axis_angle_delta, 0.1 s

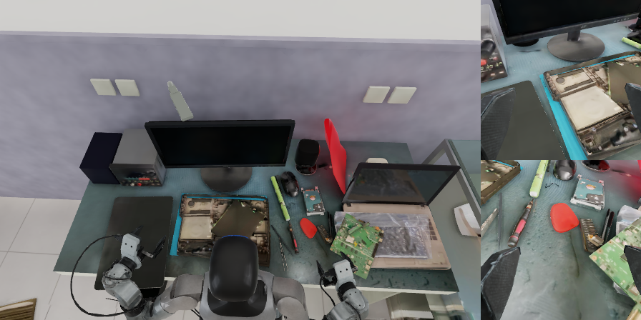R 139 -303 101, 89 26 -39, 33 -93 14, 81. L 165 286 200, 90 -35 -25, -36 -93 1, 82. Camera -140 -21 1087, 56 3 -83, 5 -100 -1

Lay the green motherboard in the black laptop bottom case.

right position: -1.4 -2.2 -0.3; rotation: -0.99 -0.06 -0.09 16.7; gripper: 7.6
